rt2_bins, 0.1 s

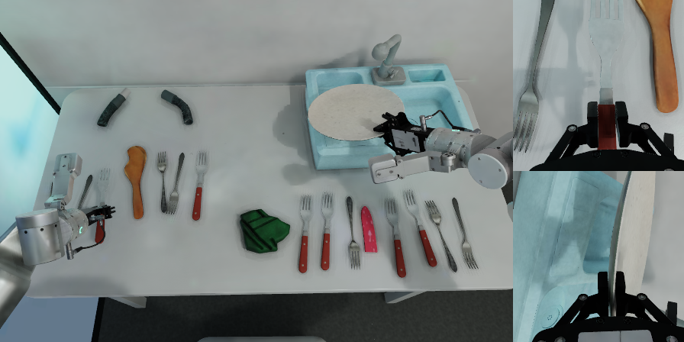R 566 -242 218, 61 44 -66, 56 34 75, 5. L 435 379 72, 52 8 -85, 16 -99 0, 14. Camera 145 8 851, 45 1 -89, 2 -100 0

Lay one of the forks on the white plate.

0 126 139 126 128 126 128 255 128 128 128 128 129 129 255
